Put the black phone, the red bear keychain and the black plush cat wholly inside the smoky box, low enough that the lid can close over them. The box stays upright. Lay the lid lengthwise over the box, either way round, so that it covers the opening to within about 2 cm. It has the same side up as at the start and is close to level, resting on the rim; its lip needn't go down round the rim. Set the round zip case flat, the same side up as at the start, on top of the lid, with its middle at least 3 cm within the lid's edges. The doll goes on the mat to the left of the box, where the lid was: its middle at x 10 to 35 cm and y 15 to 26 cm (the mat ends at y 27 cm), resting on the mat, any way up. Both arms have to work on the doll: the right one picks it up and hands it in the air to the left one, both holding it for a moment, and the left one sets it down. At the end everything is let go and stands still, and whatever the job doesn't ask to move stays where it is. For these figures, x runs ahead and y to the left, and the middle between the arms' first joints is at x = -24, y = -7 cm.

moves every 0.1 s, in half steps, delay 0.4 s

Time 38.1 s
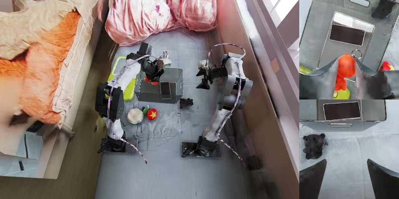C562 R567705387420558516513490599082 L510697388566573519524503403032

L503606482490506499500
L499614475483504501500
L497610474484504504500
L497600474485502502500
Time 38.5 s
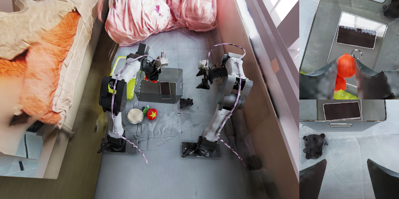C562 R567705387420558516513490599082 L510705396569570519521505402032

L497594474487502502500
L497574474485502502500
L496558472484502504500
L497544476487502502531
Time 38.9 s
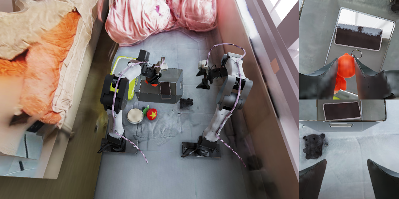C562 R567705387420558516513490599082 L510717396570569518520505402032

L497540476487502502531
L497542476487502502520
L497540476487502502500
L497538476489502503500
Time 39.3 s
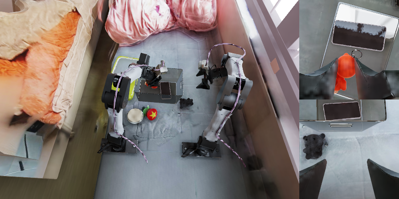C562 R567705387420558516513490599082 L510722396570569517520505402037

L499526483491502502500
L500510492
L501502496
L501474498
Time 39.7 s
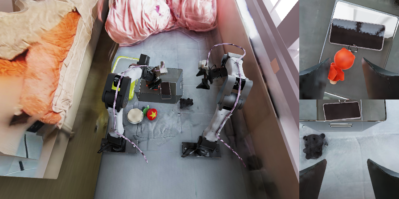C562 R567705387420558516513490599082 L510725395570570515520502402062

L500446500
L502402507
L507360519511498497500
L510324530519498493525
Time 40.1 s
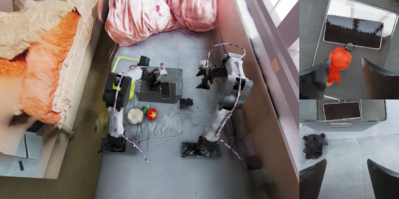C562 R567705387420558516513490599082 L510727393569571512519499402062

L512350531523498492525
L510350528523498492514
L504398514514498496500
L506424516514498496500
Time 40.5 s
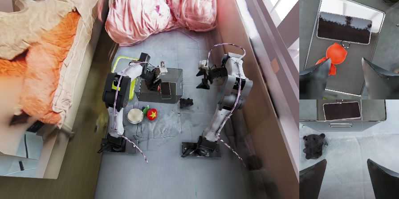C562 R567705387420558516513490599082 L508719390567574505519490402067

L505448512512498495500
L503454509511498497500
L503454509512498495500
L503454509512498495500
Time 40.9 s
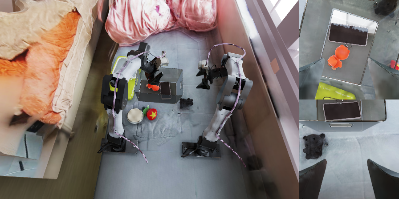C562 R567705387420558516513490599082 L509704392568573509518494402087

L502458507511498497500
L502466507509500498500
L501482502
hold
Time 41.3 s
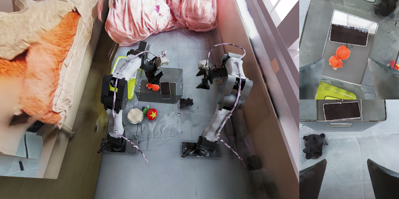C562 R567705387420558516513490599082 L510702393569572510518495402087

L499508498
L499508498
L496508499
L496508499
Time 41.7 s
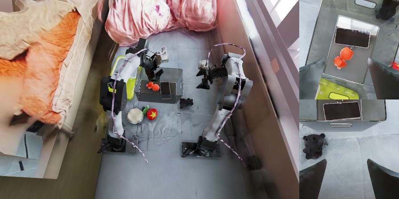C562 R567705387420558516513490599082 L510697394570570513518500402087

L499506498
L499506498
L498506499
L498506499
L501504498
L501504498
L500504500
L500504500
L500504500
L500504500
L500504500
R485508474 L480498504495490494500
R471518451 L459492511491478489500
R462508438 L450488512490474484500
R457488435506500500500 L445474515491470483500
R454484438511498499500 L453464511492472479500
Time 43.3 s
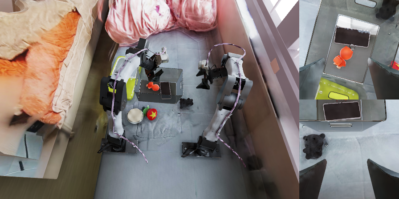C562 R567705387420558516513490599082 L510697394569571513519500402087

R452490439506498500500 L458464508492474479500
R462488461 L472472502493482483500
R466486467 L479476500494486486500
R469486472 L484478499496488486500
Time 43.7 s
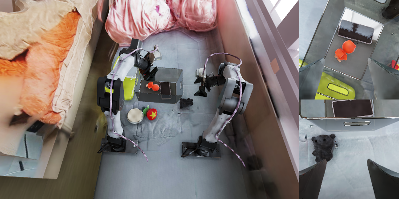C562 R563712377421559516514492599082 L501698397570569519533494406087

R469486470 L480478502498488487500
R472484475506498502500 L480478502497488489500
R475484480506498502500 L485478500499490489500
R476484484506498502500 L488480498499492489500
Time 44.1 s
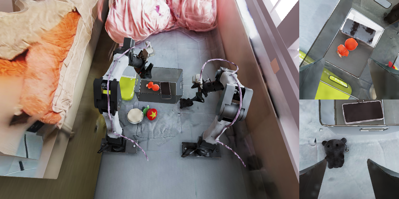C562 R559714371421559516514492599082 L496695398571566524541488410087

R477484485508498502500 L488480498501492490500
R477484485508498502500 L487480500500494492500
R477482485506498502500 L487482500500494492500
R478480489506498502500 L492482500500496492500
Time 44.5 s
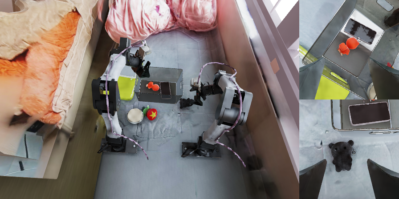C562 R556715366421559516514492599082 L492694399572564527547484413087

R483480495506498502500 L496482499502496494500
R486480498508498502500 L499482498502498494500
R485480500508498502500 L499484498504498495500
R485480500508498502500 L499484498504500495500
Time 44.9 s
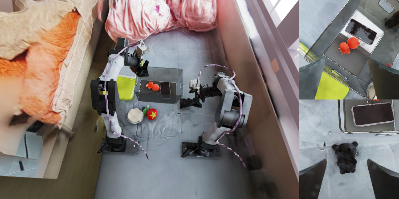C562 R554716363421559516514492599082 L490694400572562529550482415087

R485478500508498502500 L499484498504500495500
R489482501506498502500 L501486498
R494492500 L501492498
R496498499
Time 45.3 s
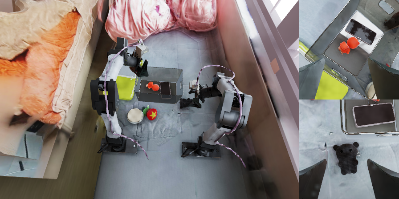C562 R554716363421559516514492599082 L490693400573562530551481416087

hold
hold
hold
hold
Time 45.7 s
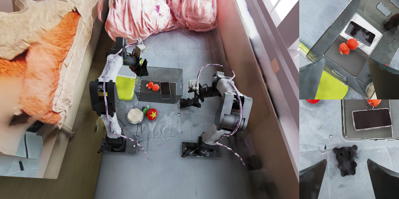C562 R553714363420558517513489599082 L490691400574560531550481416087

R503530505500504500495 L477512506496494493500
R503558511500508500495 L457520512493486483500
R500574506494510500500 L445526515489484480500
R499574496487508502500 L442528514485482474500
R499574489485506502500 L443534514484482470500
R499558489487502502500 L455536509483486472500
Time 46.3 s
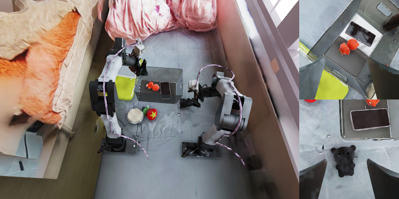C562 R552714364421558519514487598081 L489692400574559531551481416087

R500552492489502501500 L453544509478486470500
R500550494492500500500 L450548514476486468500
R500544492491500502500 L454546513480486471500
R501532490489500501500 L448544512478484470500
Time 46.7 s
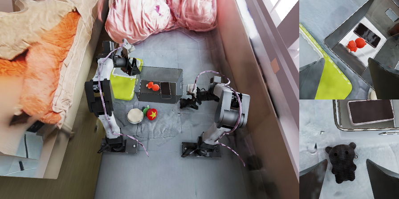C562 R553726365422558523517485597079 L476694404577550541559472424087

R502520494492500500500 L446538513477484466500
R501516496 L454534513480488471500
R503516497496500499460 L448534513478486468500
R501516496494500500460 L444528519481484467500
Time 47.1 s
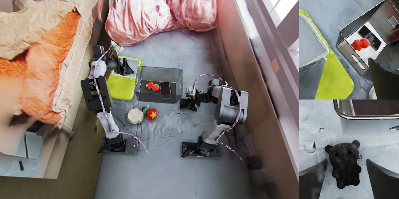C562 R552731365421558522518487598079 L466698407579542546561459432087

R501516496494500500461 L451522518484486470500
R501514496494500500480 L445520517480484469500
R503510497496500499484 L439516521479484466500
R504508499499500498484 L448516520480486469500
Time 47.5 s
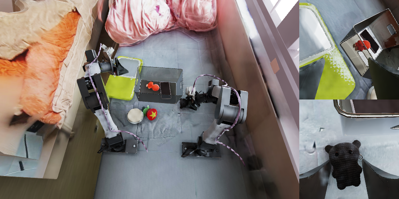C562 R552731365421558522518487598061 L457701408579535550561448440087

R504506499499500498484 L438512525481484467500
R504506499 L435504528483484466500
R504504499 L443504522482486469500
R504486499 L437510521477484466500
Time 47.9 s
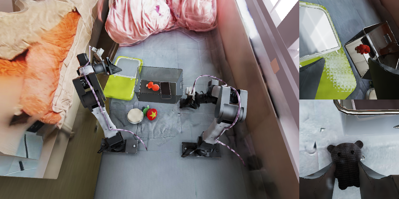C562 R552732364421557521518489598039 L445703411578526557558435451087

R504468501 L433514528478480462500
R505468504 L449516524478486468500
R506442516506502494490 L459530511469484459500
R506416529511502493490 L462542514472484460500
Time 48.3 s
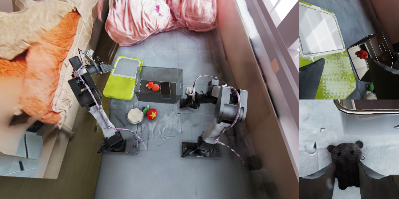C562 R552732364421557521518489598038 L436703414575519564554426459087

R504406537515502492490 L467546511470484460500
R498402554517502491490 L472566504460484452500
R493404556512502489490 L477574506461482455500
R492402562510502488490 L477576508465480456500
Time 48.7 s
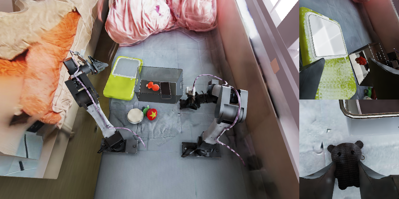C562 R552730362421559517518496598038 L425702419570510571549421463087

R493400565512504487490 L478584510465478456500
R492402562510506488490 L480590511465476456500
R488404559507506490490 L482594511465474456500
R481406561507504492490 L486598510469474457500
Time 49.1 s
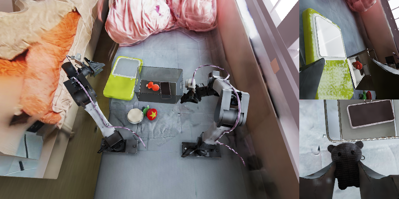C562 R551718368424562518517493598038 L420706419566505575539413471087

R476414560507504492490 L488596511472472460500
R476422553506504494490 L488594511472474462500
R480436540506504495490 L488580511476476468500
R488454526 L488570513481478473500
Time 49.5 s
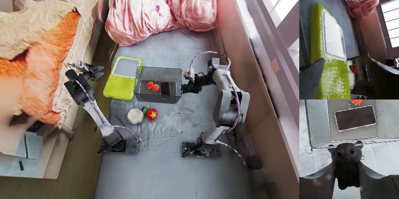C562 R551707376429568520518490598038 L418713419562502579529406480087

R496470513 L490566512484480476500
R500476508 L493566510484482478500
R498476508 L495564509485484481500
R498474508506500500490 L495558509486486483500
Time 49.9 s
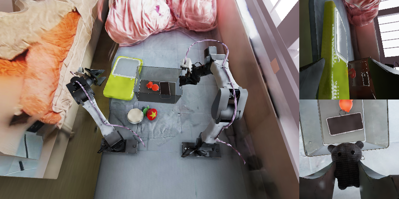C562 R547697384433571521518488598038 L418724419554501584515402491087

R497474510506500502490 L498554508488486486500
R498478508506500502490 L498554508490486486500
R497488503 L498554508490486486500
R496492499 L498556506490488486500
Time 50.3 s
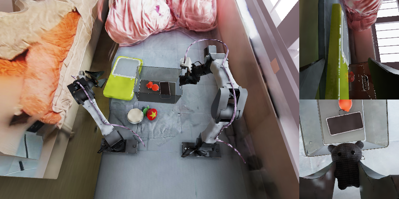C562 R547697384434572521519490598038 L417728420550500587508400495087

R496494499 L500548506489490488500
R498494499 L500542506490492491500
R498494499 L500536506492492493500
R498494499 L500536506494492494500
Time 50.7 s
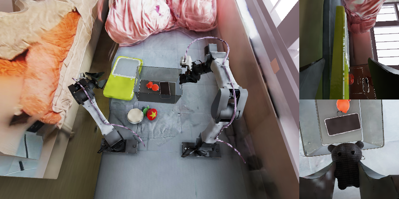C562 R547695386434572522519488597038 L416731420547500588505400497087

R498494499 L500536506493492496500
R498494499 L500536506493492496500
R500494500 L499532504493494496500
R500496500 L501522504497496497500
